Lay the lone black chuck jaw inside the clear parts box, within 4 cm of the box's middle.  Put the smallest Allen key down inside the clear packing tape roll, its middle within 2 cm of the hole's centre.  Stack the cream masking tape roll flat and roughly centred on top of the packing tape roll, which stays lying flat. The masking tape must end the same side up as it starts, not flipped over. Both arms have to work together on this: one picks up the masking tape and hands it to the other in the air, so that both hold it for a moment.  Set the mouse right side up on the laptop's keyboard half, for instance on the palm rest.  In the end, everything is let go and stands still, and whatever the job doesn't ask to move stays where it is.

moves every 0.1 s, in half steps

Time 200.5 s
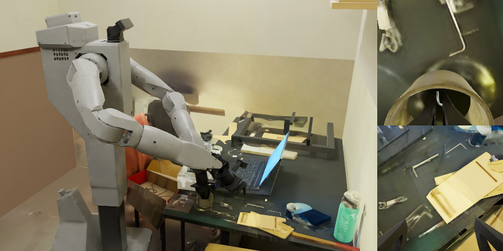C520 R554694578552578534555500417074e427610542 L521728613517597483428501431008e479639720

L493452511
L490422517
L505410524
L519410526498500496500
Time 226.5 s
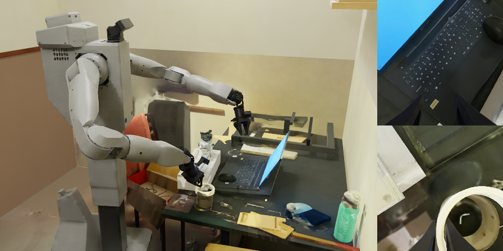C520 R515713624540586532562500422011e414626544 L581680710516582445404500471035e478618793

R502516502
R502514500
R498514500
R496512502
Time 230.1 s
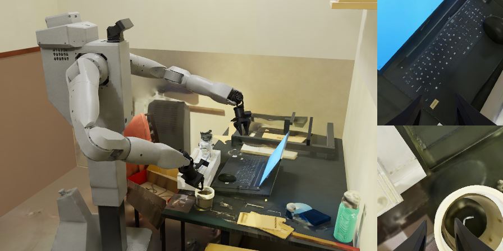C520 R514716625541586531562499422030e414627545 L581680710516582445404500471035e478618793

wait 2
R496494498
R496488496
R489474491
R486464481
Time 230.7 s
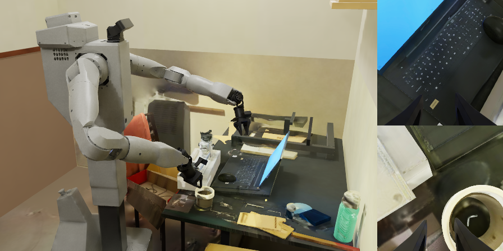C520 R512714626540586533563500423030e413626544 L581680710516582445404500471035e478618793

R481456476
R483454474
R481452476
R479450476
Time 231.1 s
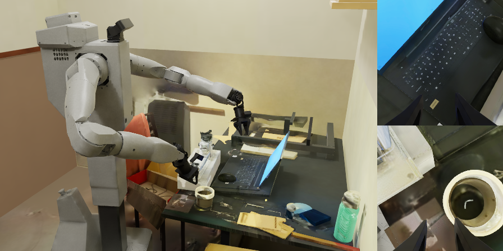C520 R507706622539586533563501422030e408620540 L581680710516582445404500471035e478618793

R483452478
R488456479
R492470485
R495482489
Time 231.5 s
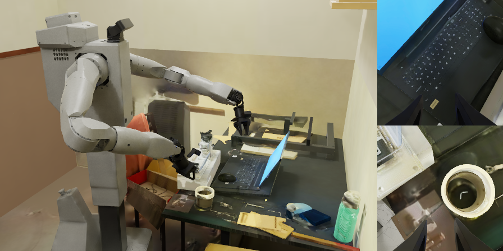C520 R504699619540586532563500422030e404616537 L581680710516582445404500471035e478618793

R499492492
R502494496
R502494500
R502494500
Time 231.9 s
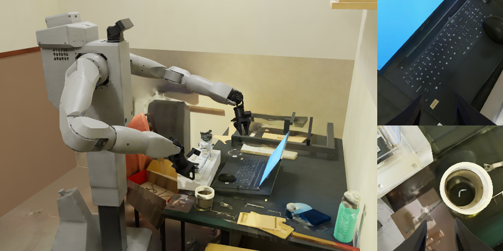C520 R504698618540586532563500422030e403615536 L581680710516582445404500471035e478618793

R502496500
hold
hold
hold
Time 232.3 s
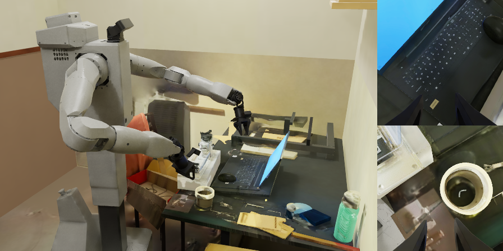C520 R504698618540586532563500422030e403615536 L581680710516582445404500471035e478618793

hold
hold
hold
hold
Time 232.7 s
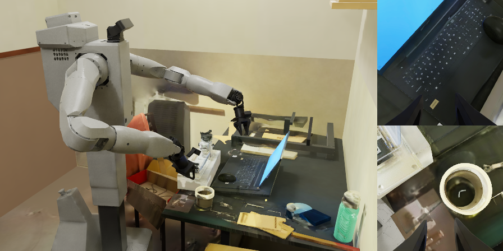C520 R504698618540586532563500422030e403615536 L581680710516582445404500471035e478618793

hold
hold
hold
hold
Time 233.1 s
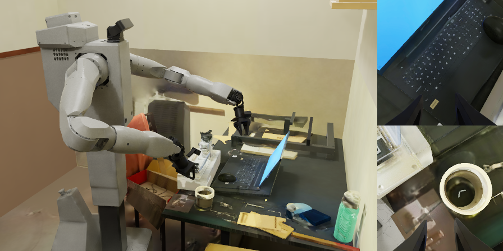C520 R504698618540586532563500422030e403615536 L581680710516582445404500471035e478618793

done
